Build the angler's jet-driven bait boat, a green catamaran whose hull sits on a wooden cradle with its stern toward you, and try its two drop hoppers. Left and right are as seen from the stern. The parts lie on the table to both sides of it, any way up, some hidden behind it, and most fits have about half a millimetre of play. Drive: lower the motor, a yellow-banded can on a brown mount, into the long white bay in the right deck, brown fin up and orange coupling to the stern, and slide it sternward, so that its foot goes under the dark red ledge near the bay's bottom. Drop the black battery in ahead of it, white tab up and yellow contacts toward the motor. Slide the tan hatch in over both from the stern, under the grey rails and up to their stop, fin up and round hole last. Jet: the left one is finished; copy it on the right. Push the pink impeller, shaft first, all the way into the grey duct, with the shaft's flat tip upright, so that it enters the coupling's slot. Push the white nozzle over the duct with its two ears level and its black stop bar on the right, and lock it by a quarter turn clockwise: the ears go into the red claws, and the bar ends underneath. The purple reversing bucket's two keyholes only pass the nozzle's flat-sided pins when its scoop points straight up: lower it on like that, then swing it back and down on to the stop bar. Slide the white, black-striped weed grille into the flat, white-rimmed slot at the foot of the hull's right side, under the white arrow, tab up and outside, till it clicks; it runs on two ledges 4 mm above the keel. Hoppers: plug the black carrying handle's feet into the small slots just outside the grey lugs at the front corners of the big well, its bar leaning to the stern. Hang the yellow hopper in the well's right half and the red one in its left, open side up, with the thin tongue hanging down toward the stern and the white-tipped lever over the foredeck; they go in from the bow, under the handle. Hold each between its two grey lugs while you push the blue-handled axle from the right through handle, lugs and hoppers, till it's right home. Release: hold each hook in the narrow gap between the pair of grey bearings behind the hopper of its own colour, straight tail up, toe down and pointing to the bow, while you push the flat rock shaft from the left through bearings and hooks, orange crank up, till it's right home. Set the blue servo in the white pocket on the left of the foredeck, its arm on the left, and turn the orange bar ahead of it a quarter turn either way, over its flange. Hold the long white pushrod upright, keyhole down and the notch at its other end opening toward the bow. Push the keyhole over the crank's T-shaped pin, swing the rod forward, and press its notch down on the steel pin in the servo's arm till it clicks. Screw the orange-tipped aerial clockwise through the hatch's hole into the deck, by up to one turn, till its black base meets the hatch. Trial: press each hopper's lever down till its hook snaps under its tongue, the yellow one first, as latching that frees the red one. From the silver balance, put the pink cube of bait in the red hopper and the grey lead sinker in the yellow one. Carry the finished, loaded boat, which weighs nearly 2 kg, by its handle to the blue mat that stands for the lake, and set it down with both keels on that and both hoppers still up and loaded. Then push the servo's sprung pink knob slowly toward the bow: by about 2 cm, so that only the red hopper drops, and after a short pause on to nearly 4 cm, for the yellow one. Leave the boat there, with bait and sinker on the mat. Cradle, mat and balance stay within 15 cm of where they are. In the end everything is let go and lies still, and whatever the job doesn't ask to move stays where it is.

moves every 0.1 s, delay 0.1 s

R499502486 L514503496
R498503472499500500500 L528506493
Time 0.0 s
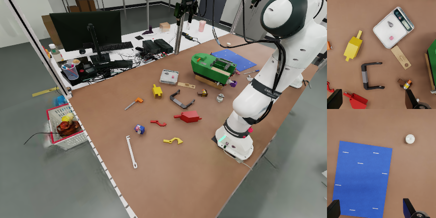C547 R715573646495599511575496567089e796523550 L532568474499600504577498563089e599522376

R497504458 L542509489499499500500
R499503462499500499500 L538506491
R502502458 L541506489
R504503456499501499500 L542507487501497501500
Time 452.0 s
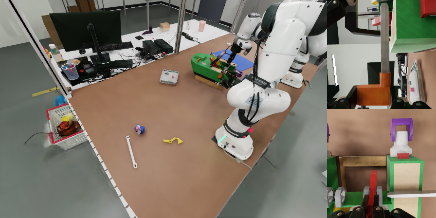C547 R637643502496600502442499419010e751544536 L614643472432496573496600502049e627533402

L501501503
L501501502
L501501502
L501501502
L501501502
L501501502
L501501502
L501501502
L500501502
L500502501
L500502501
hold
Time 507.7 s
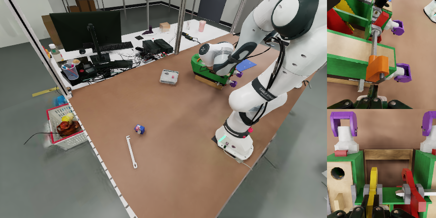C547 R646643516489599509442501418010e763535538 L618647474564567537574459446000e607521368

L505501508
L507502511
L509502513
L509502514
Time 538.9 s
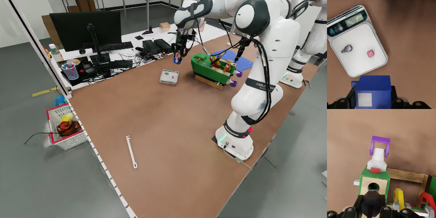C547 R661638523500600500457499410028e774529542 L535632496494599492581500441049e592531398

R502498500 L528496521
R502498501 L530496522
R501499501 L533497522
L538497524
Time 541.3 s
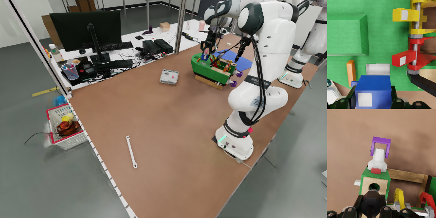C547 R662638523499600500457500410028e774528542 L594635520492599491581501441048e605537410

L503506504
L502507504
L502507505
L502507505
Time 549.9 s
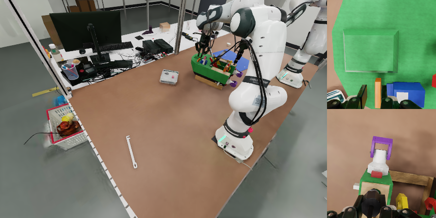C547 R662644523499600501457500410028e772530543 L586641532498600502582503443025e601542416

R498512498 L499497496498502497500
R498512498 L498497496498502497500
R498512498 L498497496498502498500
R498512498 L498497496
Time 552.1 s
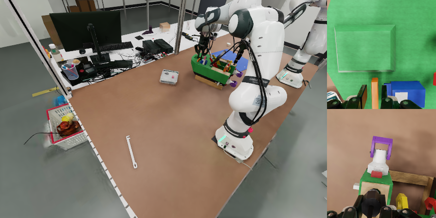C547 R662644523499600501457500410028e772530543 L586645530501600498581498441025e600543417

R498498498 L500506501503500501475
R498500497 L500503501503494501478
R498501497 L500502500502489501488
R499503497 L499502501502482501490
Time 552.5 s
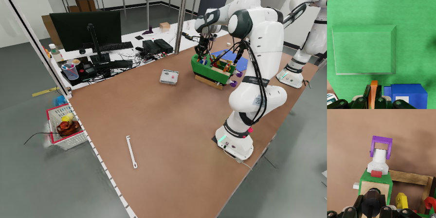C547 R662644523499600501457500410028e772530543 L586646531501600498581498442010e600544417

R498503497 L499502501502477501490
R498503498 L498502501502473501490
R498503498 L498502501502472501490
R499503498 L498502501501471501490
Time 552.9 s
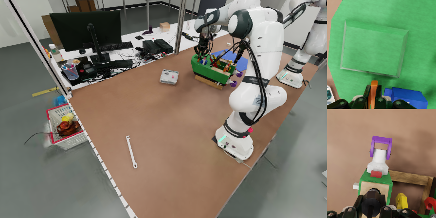C547 R662644523499600500457500410028e772530543 L585646531501600499591499459010e600544417

R499503498 L498502501501471501490
R499502498 L498502500501471501490
R499502498 L498502500501471501490
R499501498 L498502500501471502490
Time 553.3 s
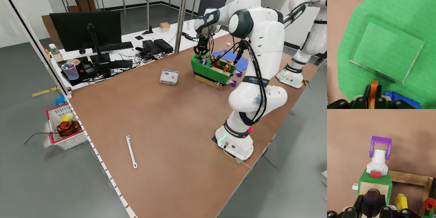C547 R662644523500600500457500410028e772530543 L585646531501600499598499482010e600544418

L498502500501471502490
R499498499 L498502500501471502490
L498502500500471501490
L498502499500471501490
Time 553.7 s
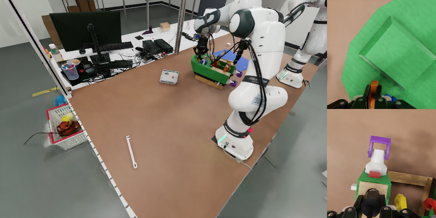C547 R662645522500600499457499410028e771530543 L584646531501600500599499512010e601544418

L498502499500471501490
L498502499500471501490
L498502499500470501490
L498502499500470501490
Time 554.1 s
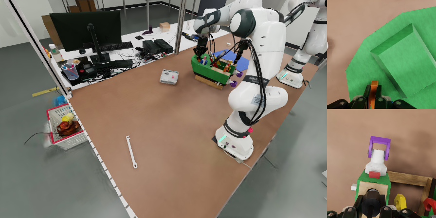C547 R662645522500600499456500410028e771530543 L583646531501600500592499538010e602544418

L498502498500471502490
L498502498500471502490
L498502498500471502490
L499502498501471501490
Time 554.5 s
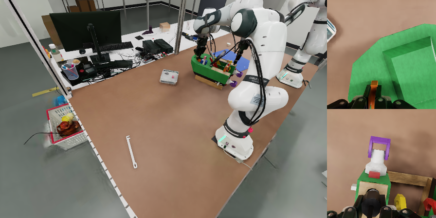C547 R662645522500600499456500410028e771530543 L583646530501600500581499559010e603544418

L499502498501470501490
L499502498501478501490
L500502499501486501490
L500502499501492501490
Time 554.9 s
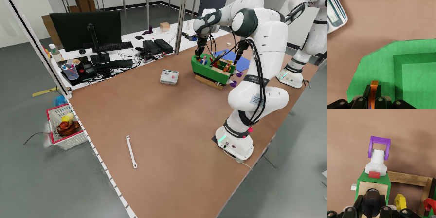C547 R662645522500600500456500410028e771530543 L582646530501600499562500578010e604544418

L500502500501495501490
L500502500501496501490
L500502500501496501490
L500502500501497501490
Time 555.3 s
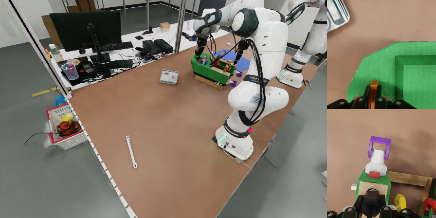C547 R662645522500600500456500410028e771530543 L582646530501600499559500581010e604544418

hold
hold
hold
hold
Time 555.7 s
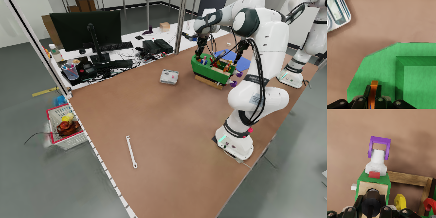C547 R662645522500600500456500410028e771530543 L582646530500600499558501581010e605544418

hold
hold
hold
hold
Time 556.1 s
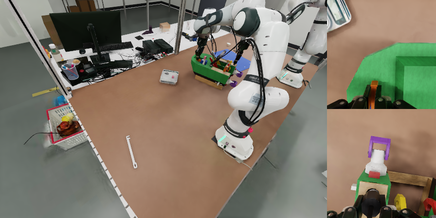C547 R662645522500600500456500410028e771530543 L582646530500600500558500582010e605543418

hold
R500501501 L500502500500500500518
R500502501 L500502500500500500518
R500504501 L500488500500500500517
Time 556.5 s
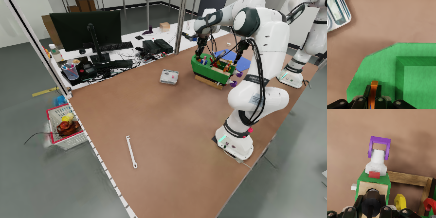C547 R662645522500600500456500410028e771530543 L582647530500600500557500582014e605543418

R501505501 L499472501500501500509
R501506501 L495456504
R501508501 L492446505
R501508501 L484445502498500500500
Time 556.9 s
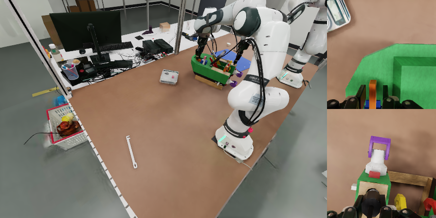C547 R662645522500600500456500410028e771530543 L583645530500600501557499582028e605543417

R501508501 L478448500498498500500
R501507500 L466463494498495500500
R501507500 L457475489497492500500
R500506500 L452485484497490500500
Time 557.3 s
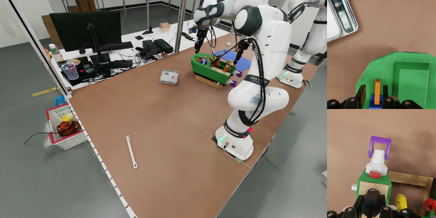C547 R662645522500600500456500410028e771531544 L576632531499600503553498585028e603541415

R500506500 L452488482497489499500
R500505500 L453488481498488499500
R501504500 L455489479498488499500
L469489483498492499500
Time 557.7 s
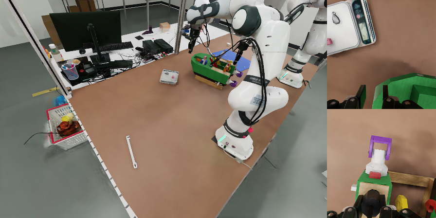C547 R662646523500600500457500410028e770531544 L561631527499600502542499591028e600541415

L471489481498492499500
L469489479498491498500
L463489476498489498500
L471488480498492498500
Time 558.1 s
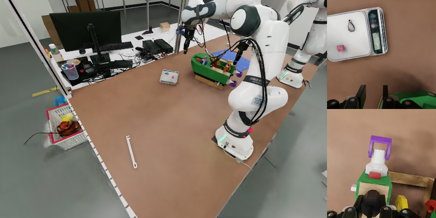C547 R662646523500600500457500410028e770531544 L551631524498600502531499595028e597541414

L470488478498492498500
L470488476498491499500
L466488473498490499500
L475488477498493498500
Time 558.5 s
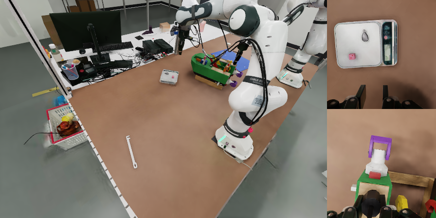C547 R662646523500600500457500410028e770531544 L541631520498600502522499597028e595541413

L473488476498492498500
L472489474498491498500
L467489470498489498500
L476489475499492498500
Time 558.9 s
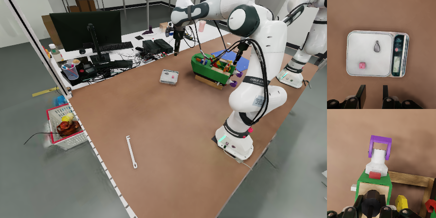C547 R662646523500600500457500410028e770531544 L530631513498600501510499599028e592540412

L475488474499491498500
L474488473499490498500
L469489470499489498500
L477489475499492498500
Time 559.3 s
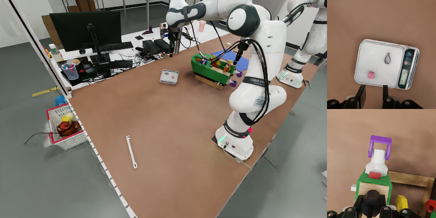C547 R662646523500600500457500410028e771531544 L520631507498600501499499600028e589540410

L476490473499492498500
L475490472499491498500
L471490469499489499500
L479489475499492499500
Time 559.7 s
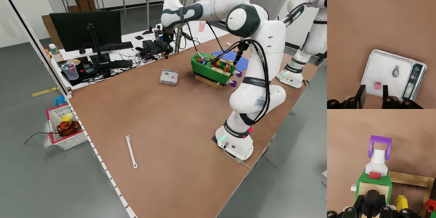C547 R662646523500600500457500410028e771531544 L511632499499600500488500599028e587540409

L478490473500492498500
L477490472500491498500
L472491467500489499500
L479490474500492499500
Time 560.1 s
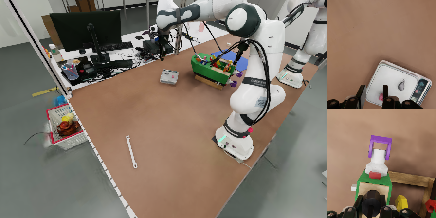C547 R662646523500600500457500410028e771531544 L503632492499600500477500597028e585539407

L479491473500491499500
L478491472500490499500
L474492467500488499500
L480491474501492499500
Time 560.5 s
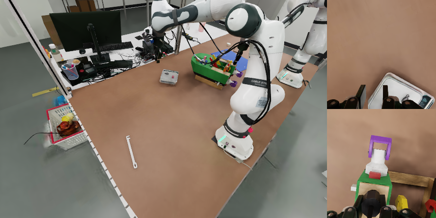C547 R662646523500600500457500410028e771531544 L495632483499600499465501594028e583539406

L480492472501492499500
L479492471501490499500
L476493466501488499500
L482492474501492499500
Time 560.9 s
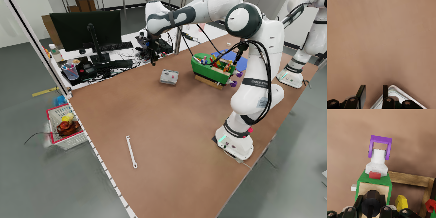C547 R662646523500600500457500410028e771531544 L487633475499600499454501589028e581539404

L482493472501492500500
L482493470501490500500
L479494465501488500500
L485493473501492499500
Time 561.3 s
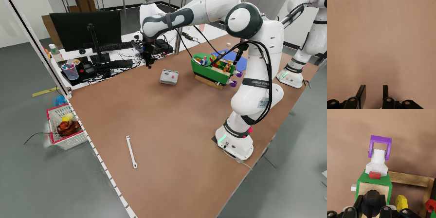C547 R662646523500600500457500410028e771531544 L481634466499600499444500583028e579539402

L484493470501492499500
L484494468501490499500
L481495463501488499500
L487494472501492499500
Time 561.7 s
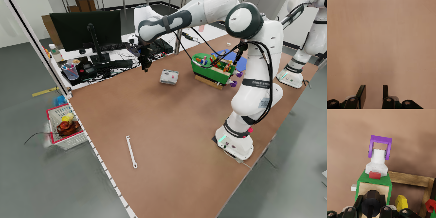C547 R662646523500600500457500410028e771531544 L475635456500600499435500576028e577538400

L487495470501492500500
L487495469501490500500
L485496463501488500500
L489495472501492499500
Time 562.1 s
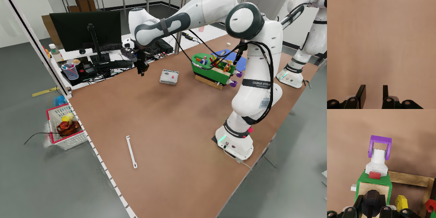C547 R662646523500600500457500410028e771531544 L469637446499600499426500567028e575538399

L489495469501491499500
L489496468501490499500
L487497462501488500500
L491496471501492500500
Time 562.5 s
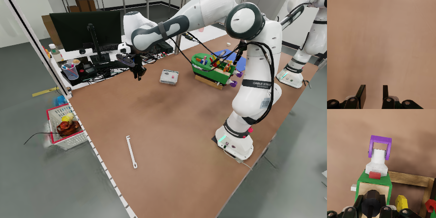C547 R662646523500600500457500410028e771531544 L465638435500600499418501558028e574538397

L491497469501492500500
L492498468501491500500
L490499462501488499500
L493497471501492499500
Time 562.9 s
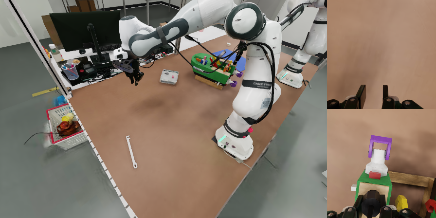C547 R662646523500600500457500410028e771531544 L461640425499600499412500547028e572538395

L493498469501491499500e496495485
L493499468501490500500e496495485
L492501462501489500500
L496499472501492500500
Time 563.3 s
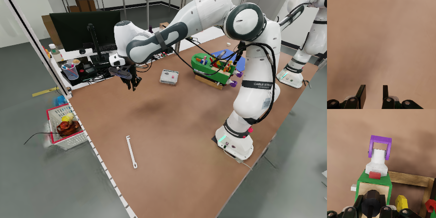C547 R662646523500600500457500410028e771531544 L459643413500600498407500536028e570538392

L497499471501492500500
L497499469502491500500
L497501463502489500500
L498499472502492500500
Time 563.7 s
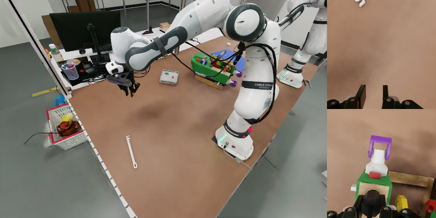C547 R662646523500600500457500410028e771531544 L457646403500600498403500525028e569537390

L499500470501491499500
L499501469501490500500
L498503463501489500500
L498501472501492500500
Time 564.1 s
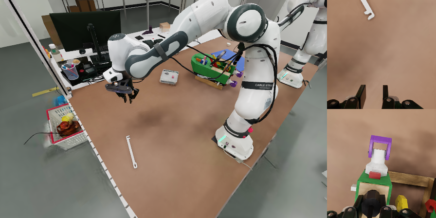C547 R662646523500600500457500410028e771531544 L456648393500600499401500514028e568537388

L499503469501492500500
L499505468501491500500
L499507463501489500500
L499504472501492499500
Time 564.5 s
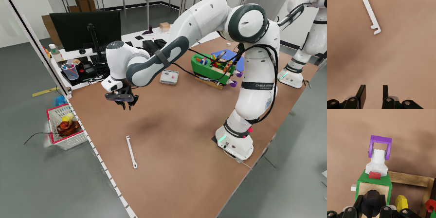C547 R662646523500600500457500410028e771531544 L456651381500600499400500501028e567537386

L499506470500492499500
L499508468500491500500
L499512463500489500500
L499509471500492500500
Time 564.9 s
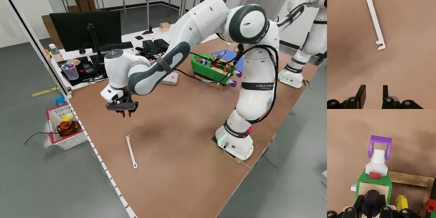C547 R662646523500600500457500410028e771531544 L457655371500600500401500489028e565537384

L500510470500492500500
L500510469500491500500
L501512466500490500500
L500509472500492499500
